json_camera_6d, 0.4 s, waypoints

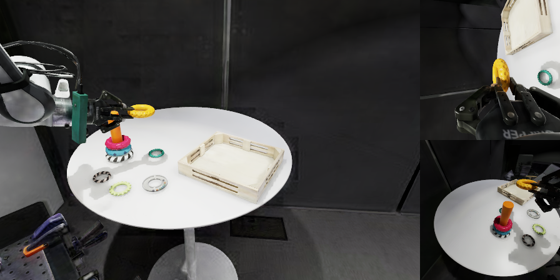R -264 -90 777, 79 -5 61, -22 91 36, 23. Camera 520, 0 -88 -48
{"arm": {"position": [-0.264, -0.090, 0.777], "rotation": [0.574, 0.416, -0.705, -0.221, 0.908, 0.356], "gripper": 0.023}}

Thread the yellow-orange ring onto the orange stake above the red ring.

{"arm": {"position": [-0.383, -0.154, 0.802], "rotation": [0.644, 0.368, -0.671, -0.172, 0.924, 0.342], "gripper": 0.000}}
